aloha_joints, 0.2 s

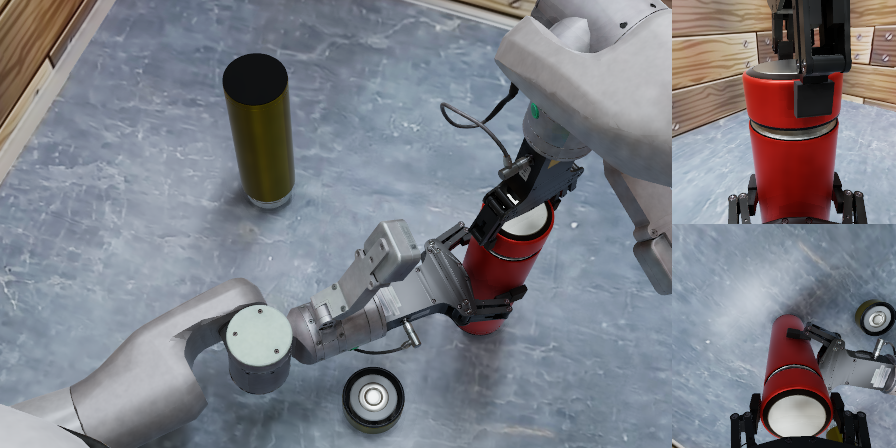R joints 124 23 -135 -79 -85 -64 -32, 471 -177 226, 0 1 -100, -76 65 1, 67. L joints -17 6 47 -81 -16 3 -4, 472 -173 120, 64 -77 -8, -77 -64 0, 66. Camera 85 -114 865, 46 13 -88, 28 -96 1
[-0.298, 0.100, 0.828, -1.413, -0.277, 0.060, -0.077, 0.94, 2.161, 0.398, -2.364, -1.381, -1.478, -1.116, -0.561, 0.95]

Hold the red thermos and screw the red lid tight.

[-0.298, 0.100, 0.828, -1.413, -0.277, 0.060, -0.077, 0.34, 2.152, 0.395, -2.364, -1.378, -1.474, -1.112, -0.549, 0.37]
